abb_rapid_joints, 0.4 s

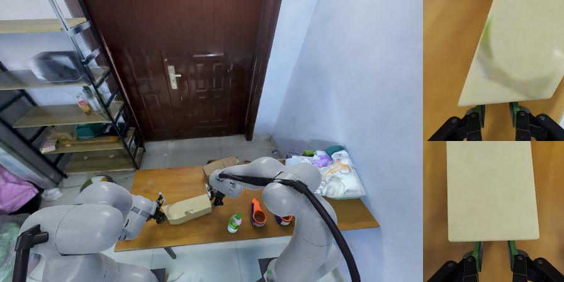R joints 19 19 14 -136 61 153 -126, 400 -21 48, -11 50 -86, 97 22 0, 38. L joints -11 -1 6 -164 -68 153 115, 330 280 48, 7 -43 -90, -83 -53 19, 37. Camera -97 5 1118, 70 -5 -71, -8 -100 -1
T_ROB_R: MoveAbsJ [19.0,19.4,14.0,-136.3,60.5,152.6,-125.7], vmax, fine, tool0;
T_ROB_R: g_MoveTo 38.4;
T_ROB_L: MoveAbsJ [-11.4,-1.0,6.0,-164.1,-67.9,153.4,114.9], vmax, fine, tool0;
T_ROB_L: g_MoveTo 37.3;

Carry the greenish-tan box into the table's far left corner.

T_ROB_R: MoveAbsJ [20.6,17.2,13.7,-137.3,58.6,152.5,-121.9], vmax, fine, tool0;
T_ROB_R: g_MoveTo 39.0;
T_ROB_L: MoveAbsJ [-12.4,-5.0,5.4,-166.3,-67.2,154.0,112.8], vmax, fine, tool0;
T_ROB_L: g_MoveTo 37.4;
